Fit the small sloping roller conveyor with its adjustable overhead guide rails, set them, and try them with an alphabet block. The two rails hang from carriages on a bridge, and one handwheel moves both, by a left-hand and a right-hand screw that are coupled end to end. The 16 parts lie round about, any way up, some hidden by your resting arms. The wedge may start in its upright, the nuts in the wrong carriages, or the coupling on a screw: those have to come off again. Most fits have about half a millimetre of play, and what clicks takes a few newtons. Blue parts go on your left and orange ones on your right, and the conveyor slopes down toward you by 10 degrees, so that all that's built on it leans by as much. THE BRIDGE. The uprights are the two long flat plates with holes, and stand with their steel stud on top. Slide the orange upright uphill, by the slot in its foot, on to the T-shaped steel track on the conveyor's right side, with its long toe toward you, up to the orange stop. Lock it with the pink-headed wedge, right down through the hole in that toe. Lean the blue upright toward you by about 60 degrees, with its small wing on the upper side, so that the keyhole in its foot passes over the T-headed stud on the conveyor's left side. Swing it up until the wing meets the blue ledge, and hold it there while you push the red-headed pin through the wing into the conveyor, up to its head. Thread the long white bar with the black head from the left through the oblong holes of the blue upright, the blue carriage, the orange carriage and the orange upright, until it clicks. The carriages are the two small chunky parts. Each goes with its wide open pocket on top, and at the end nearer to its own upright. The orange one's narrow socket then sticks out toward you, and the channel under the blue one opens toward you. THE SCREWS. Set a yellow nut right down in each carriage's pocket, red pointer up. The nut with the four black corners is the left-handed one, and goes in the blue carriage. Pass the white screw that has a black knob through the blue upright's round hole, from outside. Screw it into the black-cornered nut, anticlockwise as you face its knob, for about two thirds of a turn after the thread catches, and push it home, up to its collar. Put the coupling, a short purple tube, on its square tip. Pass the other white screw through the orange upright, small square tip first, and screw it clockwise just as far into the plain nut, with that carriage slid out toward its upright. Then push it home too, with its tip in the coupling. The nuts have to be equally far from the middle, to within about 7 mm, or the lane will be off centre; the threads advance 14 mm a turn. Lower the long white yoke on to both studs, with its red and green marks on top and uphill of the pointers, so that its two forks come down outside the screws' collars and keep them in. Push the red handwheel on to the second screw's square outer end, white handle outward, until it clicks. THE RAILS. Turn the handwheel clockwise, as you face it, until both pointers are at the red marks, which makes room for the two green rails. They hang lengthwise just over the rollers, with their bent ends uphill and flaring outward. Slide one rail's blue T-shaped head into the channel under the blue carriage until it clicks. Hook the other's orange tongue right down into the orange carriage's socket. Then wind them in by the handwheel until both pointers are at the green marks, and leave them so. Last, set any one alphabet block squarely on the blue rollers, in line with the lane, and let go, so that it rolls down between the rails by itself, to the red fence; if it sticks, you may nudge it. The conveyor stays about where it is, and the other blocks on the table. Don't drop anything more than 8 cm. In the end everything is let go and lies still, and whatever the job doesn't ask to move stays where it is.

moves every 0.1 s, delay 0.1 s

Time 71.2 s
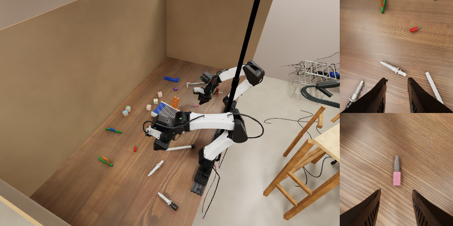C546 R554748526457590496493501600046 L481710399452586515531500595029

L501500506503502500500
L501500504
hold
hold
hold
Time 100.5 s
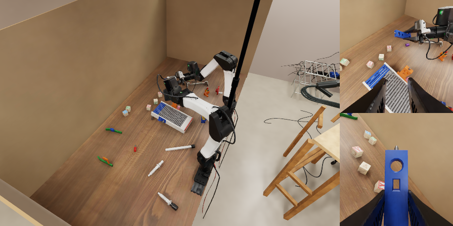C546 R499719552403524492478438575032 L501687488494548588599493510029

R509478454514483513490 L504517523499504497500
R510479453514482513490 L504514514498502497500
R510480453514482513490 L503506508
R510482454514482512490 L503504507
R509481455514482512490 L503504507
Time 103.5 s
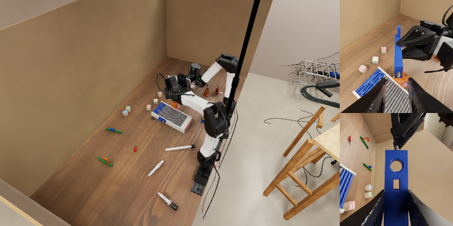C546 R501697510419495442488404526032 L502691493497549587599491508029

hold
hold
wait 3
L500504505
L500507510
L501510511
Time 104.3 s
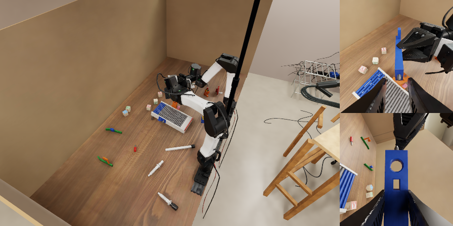C546 R501697510419495442487404526032 L503692495498548587599492507029

L501509509
L500505505
L499504505
L498504506
L499504507
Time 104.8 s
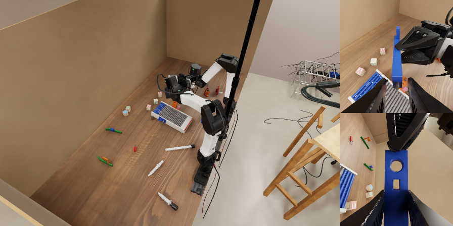C546 R501697510418495442487404526032 L503694498498549587599492507029

L499504507
L499503506
L499502503
hold
hold
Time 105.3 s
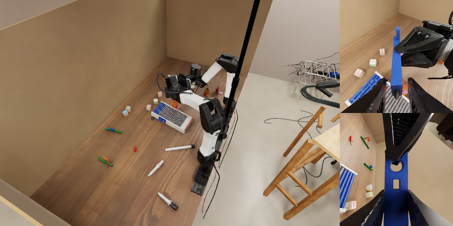C546 R501697510418495442487404526032 L503695500498549587599491508029

hold
hold
L500501500501500499490
L500501500501500499490
L501502499500500499495
L501504499
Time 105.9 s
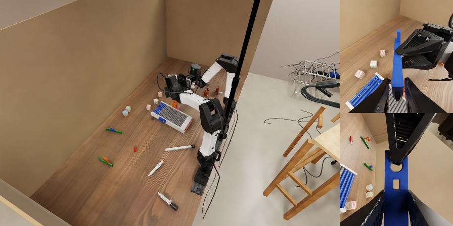C546 R501697510418495442487404526032 L502695500497548588599491508020

L501504499
L501504499
L501504499499500499480
L501503499499500499480
L501503499499500500487
L501503499499500500487
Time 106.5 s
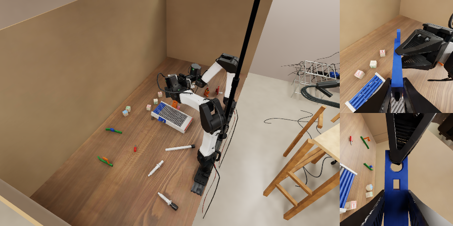C546 R501697510418495442487404526032 L503695500497548588599491508014

L501503499499500500487
L501503499
L501503499
L501503499
L500503499
L500503499
L500503499
L500502499
L500502499
L500502499
L500502499
L500502499
L500502499
L500502499
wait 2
R500500500500500500514
R500501500500500500512
R506501507500501500514
R511502514 L500496501
R517502514 L499496501
R521502515 L498495501
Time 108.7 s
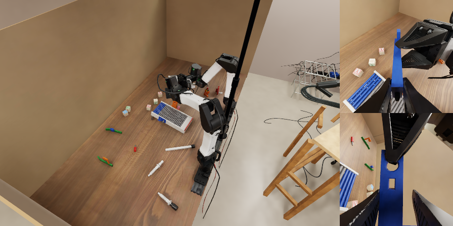C546 R504698513418495442487404526047 L504697500499549587599490507014

R516501511 L497495492501495500490
R510500506 L496496483500490500490
R506501502 L494498472500482501490
R505504501 L491489466502477503490
R505505501 L491488463503474504490
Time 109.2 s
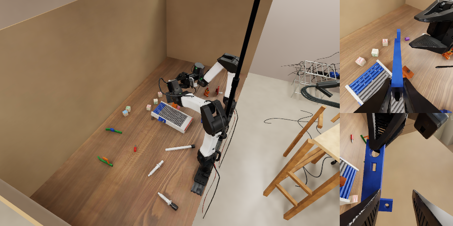C546 R506697515418494444489404526047 L503703491487556582597491521014

R504505501 L491492463503473504490
R503504500 L492492475504480502490
R502503500 L491497476504480502490
R501502500 L492501474504479503490
L495500477504482502490
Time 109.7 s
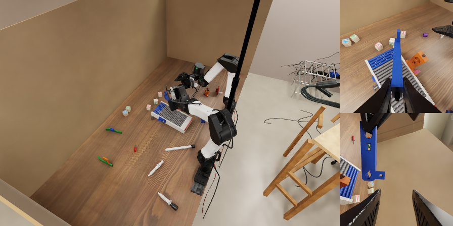C546 R507698515418495443487404527047 L502709477464558573588495547014

L494501477505481503490
L493504475505480503490
L495506476504481503490
L494509476504481503490
L494511477505482503490
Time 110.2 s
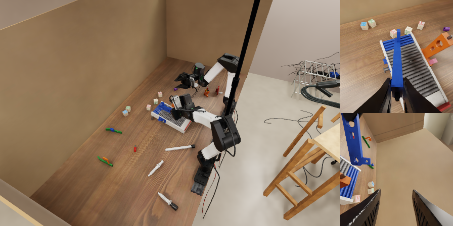C546 R507698515418495443487404527047 L502717467450559564578499562014

L495512477505483503490
L495514477505483503490
L495515477505482503490
L495506484506486503490
L495509485505487502490
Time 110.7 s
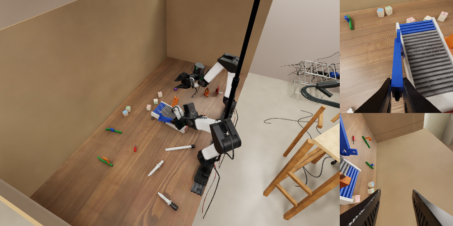C546 R507698515418495443487404527047 L502730456439560552566502575014

L496512487504488502490
L498515488502490502490
L498515489501491502490
L497512491502491502490
L497508493503492502490
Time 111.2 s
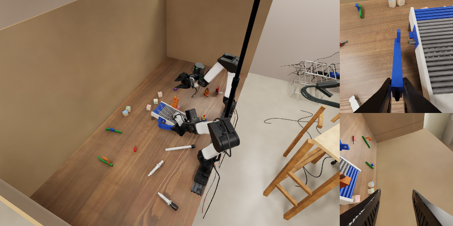C546 R507698515418495443487404527047 L502738450433560544558504582014

L497504495503493502490
L497497502505494502490
L498492508506494502490
L499490512506496502490
L499487514506496502490
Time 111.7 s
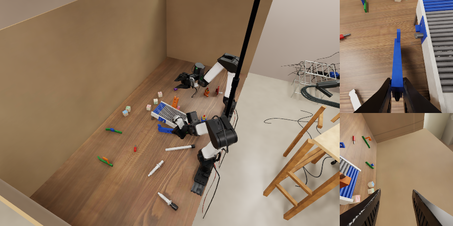C546 R507698515418495443487404527047 L503742449432560541555505584014

L497484517507497503490
L497481519508497503490
L497480520508498503490
L497479521508498503490
L496480519507498503490
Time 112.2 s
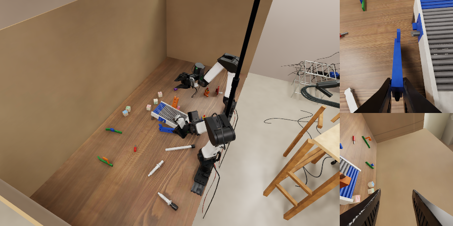C546 R507698515418495443487404527047 L504741451431560541555505584014

L495482516507497502490
L495483513507497502490
L495483512507497502490
L495484512506498502490
L495484512506498502490
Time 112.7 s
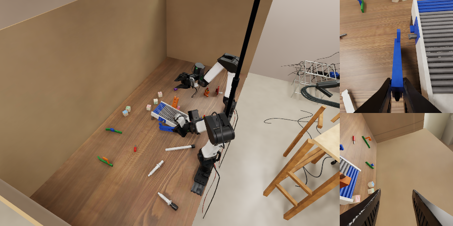C546 R507698515418495443487404527047 L504740453431559542554504584014

L496487509505498502490
L498492505503499501490
L499496503
L499497502
L500498501
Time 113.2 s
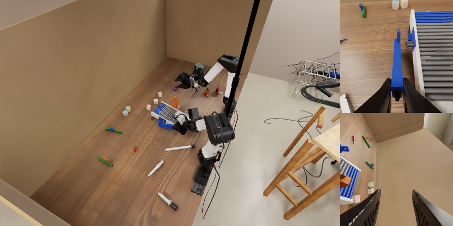C546 R507698515418495443487404527047 L503737455429556543553501585014

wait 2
L501499503501500501490
L502498505502499501490
L503499506
L503501506500500500490
L502501504
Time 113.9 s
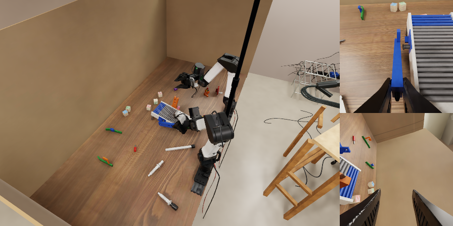C546 R507698515418495443487404527047 L504736458429555544553500585014

L501502501
hold
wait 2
L501502500
L502502501
hold
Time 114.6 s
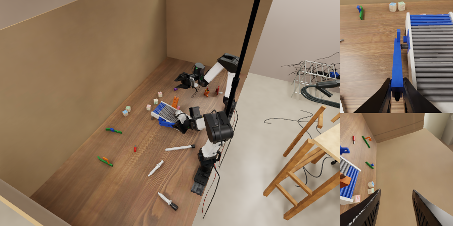C546 R507698515418495443487404527047 L505737458429555544553500585014

hold
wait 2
L500500501
L501499503500499499490
L502499505
L504500506501501499490
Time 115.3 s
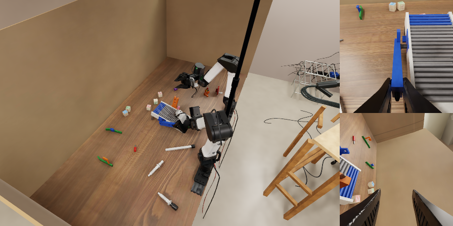C546 R507698515418495443487404527047 L505737459429555543552500585014

L505500507
L506499508
L507499510502502498490
L505499509
L505499508
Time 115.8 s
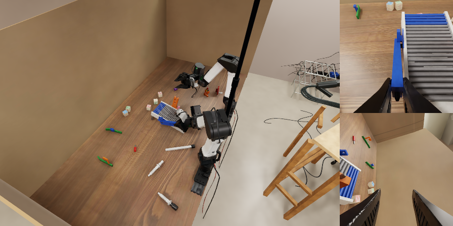C546 R507698515418495443487404527047 L507737462430555545553499585014

L505499508500502499490
L504499507
L506499508500503498490
L507499509501504498490
L507499509502504497490
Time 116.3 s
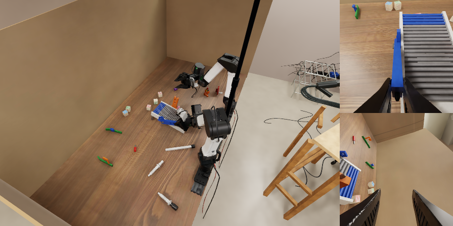C546 R507698515418495443487404527047 L507737462429556544553500585014

L507499508502504497490
L507499508502504497490
L507499508502504498490
L507499508501505498490
L507500508501505498490
L506500508501504497490
L505499507501504498490
L505499507502504498490
L505499507502504498490
L505499507501503498490
L500495504501502495508
L494489502501501493500
L495484505500502487500
L496480508499503483500
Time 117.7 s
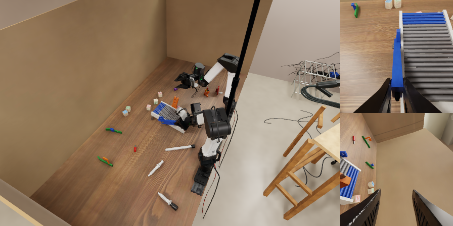C546 R507698515418495443487404527047 L506735463435563541553500585014

L492482508495503482500
L488485507493502483500
L486486507492502484500
L484487506492501485500
L483487506492501485500
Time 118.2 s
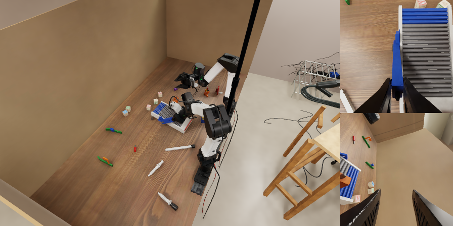C546 R507698515418495443487404527047 L503729465451580533553498585014

L481487506492501485500
L479488507492501485500
L477489508493501486500
L477491507494501487500
L478493506494501489500
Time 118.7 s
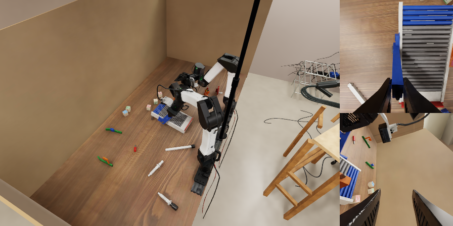C546 R507698515418495443487404527047 L497723469473594522552496585015

L480496504495501491500
L482498502495500493500
L483499500496500495500
L483499499496499496500
L483499499496499497500
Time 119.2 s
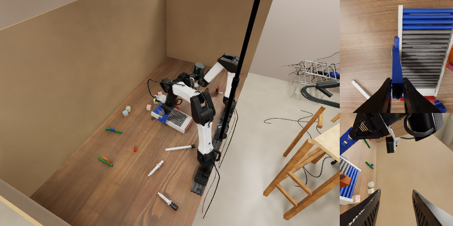C546 R507698515418495443487404527047 L493722471483597516552495585015

L485500498497499499500
L484500496
L484499496500499503500
L486500495
L487500494499499503500
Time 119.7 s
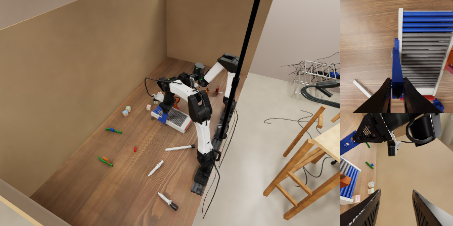C546 R507698515418495443487404527047 L492721472485598515552495585015

L487500494499499503500
L487500494499498502500
L487500494499498502500
L487500494499498503500
L489500495
L492501495
L494501496
L494501496
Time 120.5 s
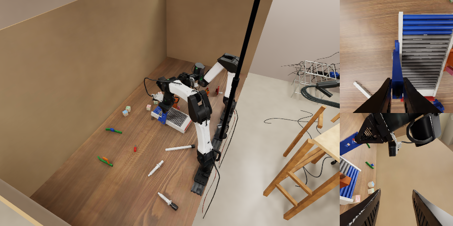C546 R507698515418495443487404527047 L491721472485598516552494585014

R500499492503500502500 L503502497499500499490
R500498485506500505500 L511502498499502497490
R503497478510500508500 L507501499500501498490
R506494473513501511500 L501499499500500500490
R510493468517502515491
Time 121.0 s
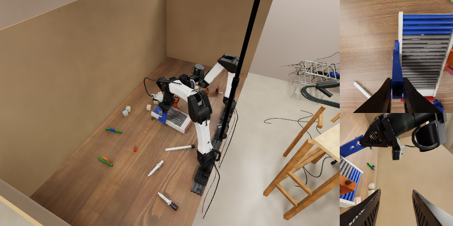C546 R509699509420496441491402520047 L491721472485598516552494585014

R512495464519503517491
R508496474516504514495
R506501477516506513489
R507508475516509513490
R507511475515509511495
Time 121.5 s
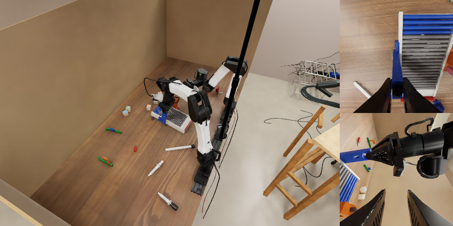C546 R514702493420496440505400499029 L491721472485598516552494585014

R503518484513511506485
R498524492512513502485
R497533494510514498493
R496528497508512497500
R493532502507513494492
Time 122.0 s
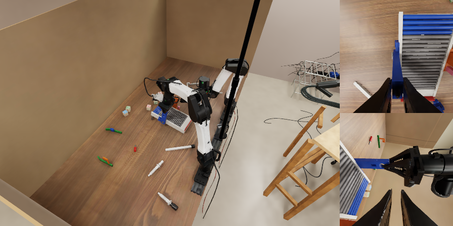C546 R516715487415506448502401486011 L491721472485598516552494585014

R490533504507513493493
R490537503506513491500
R483534499507512491500
R477530495508511492500
R475521496508509495500
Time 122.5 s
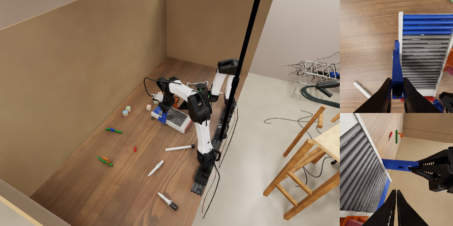C546 R512732484413524457484404479003 L491721472485598516552494585014

R471510489509506498500
R472505481509503499500
R477499483507502501500
R480489485505501504500
R481484486504500505500
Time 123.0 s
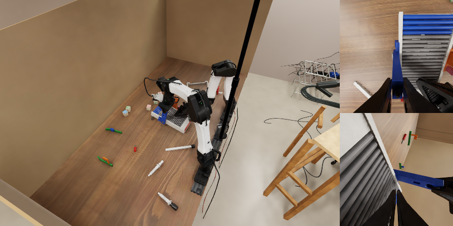C546 R506736478414532460479407471003 L491721472485598516552494585014

R481481483503499505500
R483480484502499506500
R485480487501499506500
R488483491501500505500
R488487493500500504500
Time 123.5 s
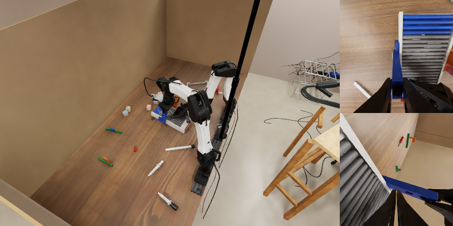C546 R502733473414531459482407468003 L491721472485598516552494585014

R488489493500500504500
R486491492500500503500
R486494492
R486495492
R488495493
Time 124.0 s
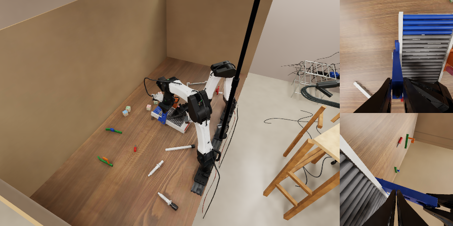C546 R499733471415531458482407468003 L491721472485598516552495585014

R490493495
R492491496499500503500
R492490496499500503500
R493490497499500503500
R492490497499501503500
